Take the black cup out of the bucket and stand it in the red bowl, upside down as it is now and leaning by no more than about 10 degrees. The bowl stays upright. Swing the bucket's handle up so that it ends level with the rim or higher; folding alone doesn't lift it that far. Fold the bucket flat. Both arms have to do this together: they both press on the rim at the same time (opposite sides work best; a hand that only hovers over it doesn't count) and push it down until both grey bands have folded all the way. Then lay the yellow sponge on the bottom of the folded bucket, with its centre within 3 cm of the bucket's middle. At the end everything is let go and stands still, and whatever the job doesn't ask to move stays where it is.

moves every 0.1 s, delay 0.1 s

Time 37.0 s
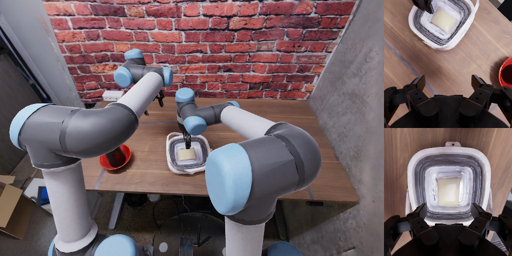C547 R494689409500600500514500401082 L453668444519597485427504432085

done
